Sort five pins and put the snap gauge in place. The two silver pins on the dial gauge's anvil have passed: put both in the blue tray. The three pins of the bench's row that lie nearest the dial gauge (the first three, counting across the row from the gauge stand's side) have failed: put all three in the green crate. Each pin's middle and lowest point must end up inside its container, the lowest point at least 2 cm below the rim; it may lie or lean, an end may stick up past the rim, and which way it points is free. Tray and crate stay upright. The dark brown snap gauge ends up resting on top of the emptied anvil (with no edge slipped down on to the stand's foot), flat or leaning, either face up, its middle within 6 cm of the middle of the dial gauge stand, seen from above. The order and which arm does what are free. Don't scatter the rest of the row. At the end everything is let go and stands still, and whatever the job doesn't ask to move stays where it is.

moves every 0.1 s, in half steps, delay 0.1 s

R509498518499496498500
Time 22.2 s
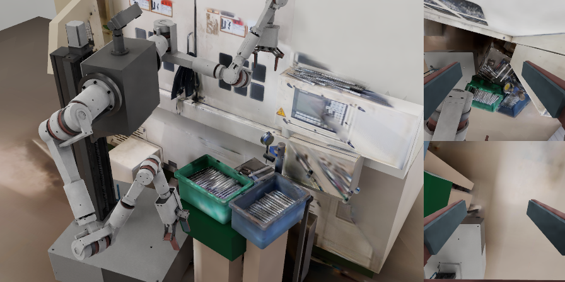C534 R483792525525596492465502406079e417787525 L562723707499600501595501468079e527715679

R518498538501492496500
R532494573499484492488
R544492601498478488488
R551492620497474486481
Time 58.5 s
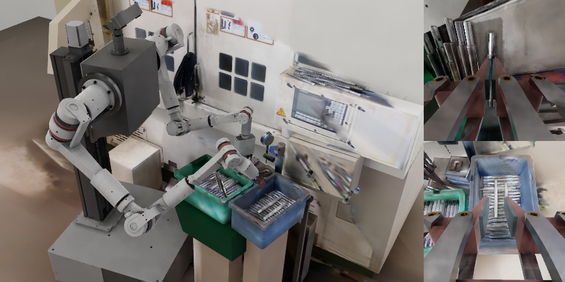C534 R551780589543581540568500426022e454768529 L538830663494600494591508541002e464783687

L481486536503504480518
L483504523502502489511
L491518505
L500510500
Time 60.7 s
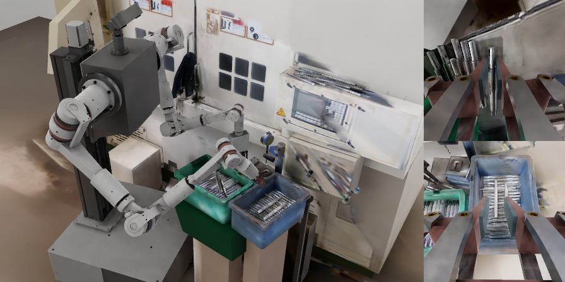C534 R551780589543581540568500426022e454768529 L535827668502600496592500539011e458785689

L502496499
hold
hold
L497482497501500497490
L494464496502502495490
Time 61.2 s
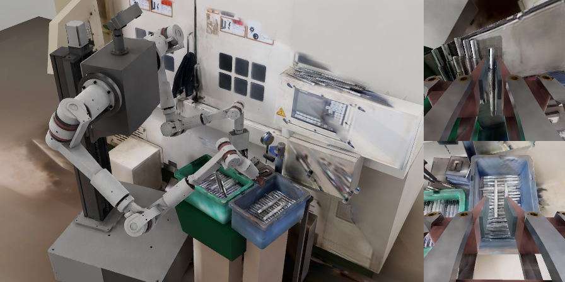C534 R551780589543581540568500426022e454768529 L535825669503600496592499539011e459784689

L490434489502504489490
L486408484503506484490
L482402474505508479490
L479402469507508476490
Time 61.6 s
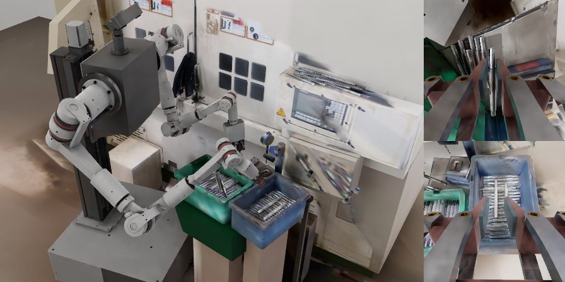C534 R551780589543581540568500426022e454768529 L532808665513599499593488535011e460784688

L472416463509510478490
L469428456508512476490
L459454444512516474490
L451476435514518474490
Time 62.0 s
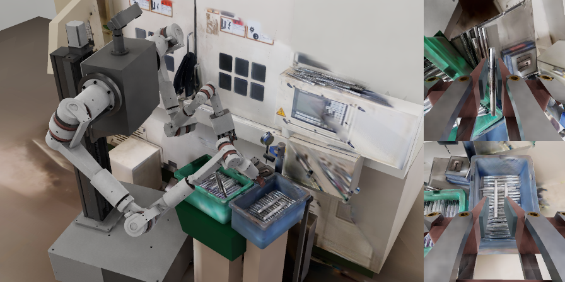C534 R551780589543581540568500426022e454768529 L525792655532595504591468526011e462785688

L444506425514522474490
L437528418516522473490
L439538441511514483490
L449538463503508490490
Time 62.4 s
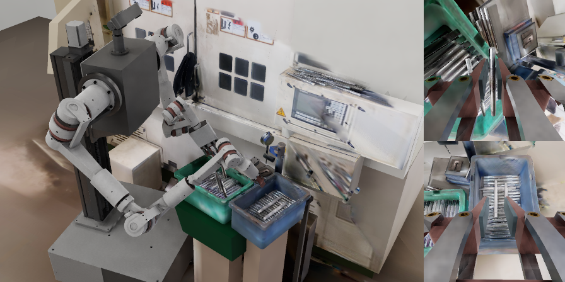C534 R551780589543581540568500426022e454768529 L512796639549587507587451509011e457787692

L460540501493496505490
L468544535485488518490
L485536531488490515490e435508521
L493528515496494508490e439500509
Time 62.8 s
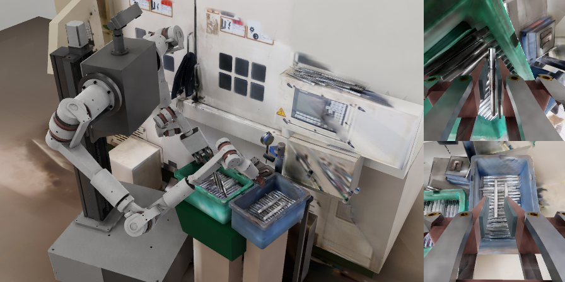C534 R551780589543581540568500426022e454768529 L507804642543590503589457516011e449790696

L491516505499496504514
L499506503500500500511
L500500500500500500508
Le490498497
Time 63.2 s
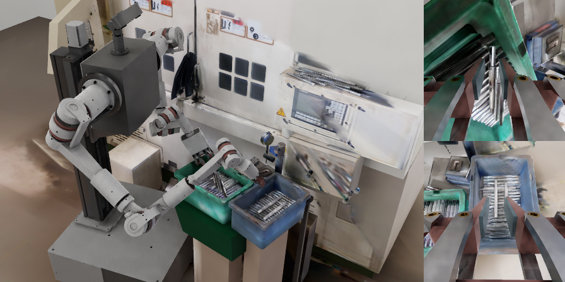C534 R551780589543581540568500426022e454768529 L506806643542591503589459518020e443790697

Le489498500
hold
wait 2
L501486502
L501472502
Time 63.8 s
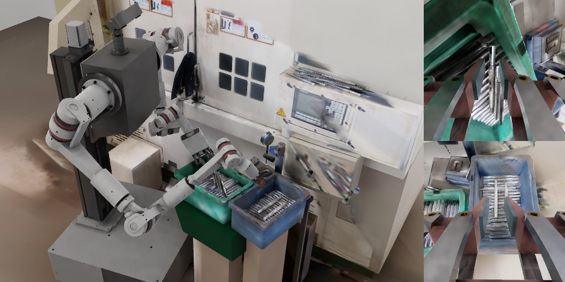C534 R551780589543581540568500426022e454768529 L505806643541591503590459518020e444790696

L520450508495500493500
L541434513491500486500
L558438520490500484500
L571444526490500482500
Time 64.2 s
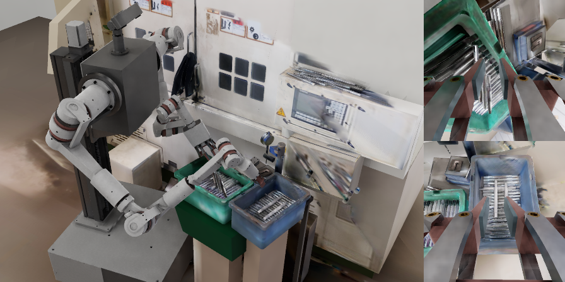C534 R551780589543581540568500426022e454768529 L512793646548588499586453519020e450790695

L554462521491500486500
L537478514495500491500
L518490509
L505496502
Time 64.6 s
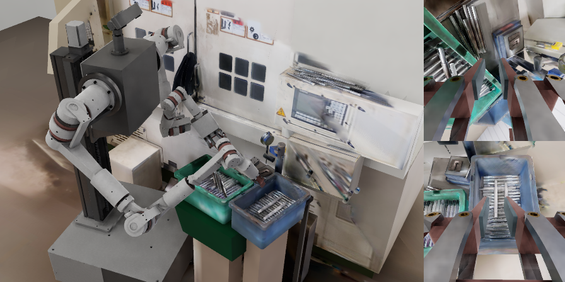C534 R551780589543581540568500426022e454768529 L521788649554584495583448522020e455790697

L500500500
hold
hold
hold
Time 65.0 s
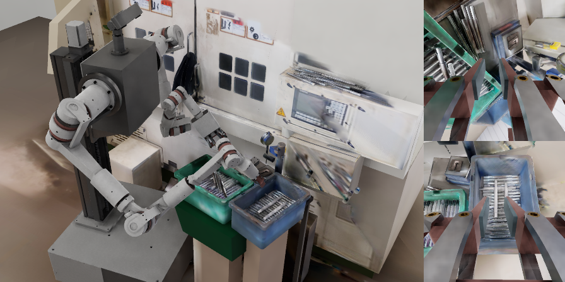C534 R551780589543581540568500426022e454768529 L521788649554584495582448522020e456790697

hold
hold
hold
hold
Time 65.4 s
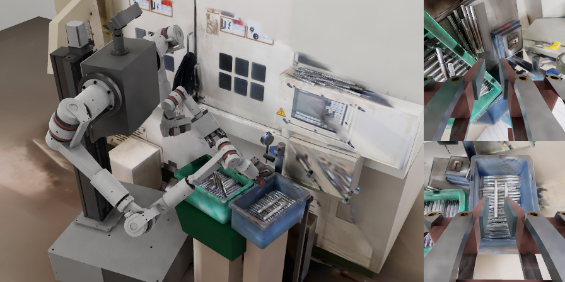C534 R551780589543581540568500426022e454768529 L521788649554584495582448522020e456790697

hold
hold
hold
hold
